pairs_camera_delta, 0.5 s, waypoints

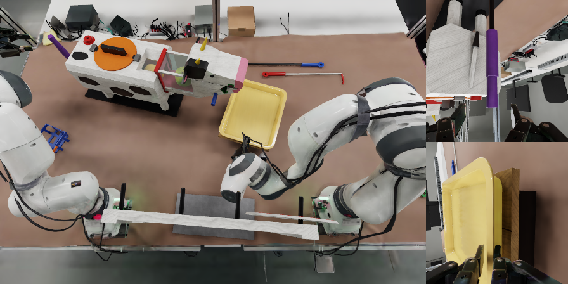R 154 -7 981, 27 -54 79, -14 80 59, 14. L -774 -420 891, 83 -22 52, -42 -85 31, 59. Camera 1040, -2 -35 -94

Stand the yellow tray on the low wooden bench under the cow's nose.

R: position x=+0 y=+1 z=+1 rotation rx=+0.0 ry=+0.0 rz=-0.1 grip=+11 | L: position x=+0 y=+0 z=+0 rotation rx=+0.0 ry=-0.2 rz=+0.4 grip=-1
